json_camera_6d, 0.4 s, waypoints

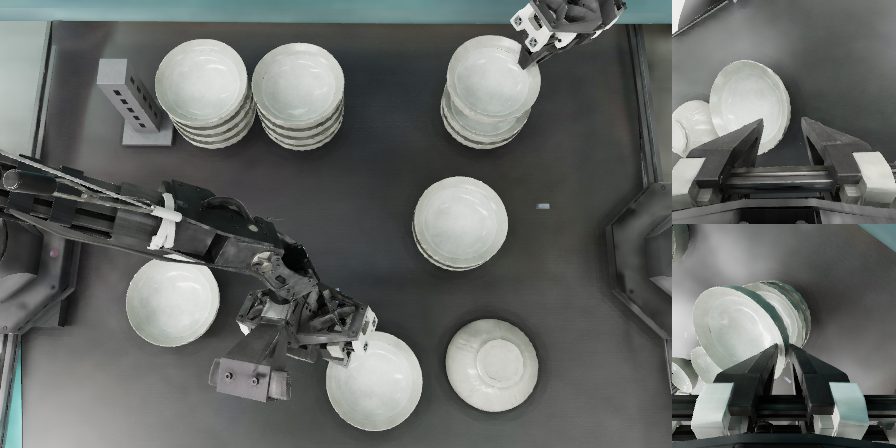R 244 -209 757, -38 41 83, 78 -34 52, 9. L -10 160 715, 30 67 68, -89 -5 44, 38. Camera 799, -1 -26 -96
{"right": {"position": [0.244, -0.209, 0.757], "rotation": [-0.493, -0.849, 0.192, 0.785, -0.338, 0.520], "gripper": 0.009}, "left": {"position": [-0.010, 0.160, 0.715], "rotation": [-0.331, 0.742, -0.583, -0.894, -0.050, 0.444], "gripper": 0.038}}

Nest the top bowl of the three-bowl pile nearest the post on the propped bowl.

{"right": {"position": [0.247, -0.197, 0.782], "rotation": [-0.484, -0.848, 0.218, 0.791, -0.318, 0.522], "gripper": 0.000}, "left": {"position": [-0.006, 0.178, 0.731], "rotation": [-0.338, 0.738, -0.584, -0.896, -0.062, 0.440], "gripper": 0.038}}
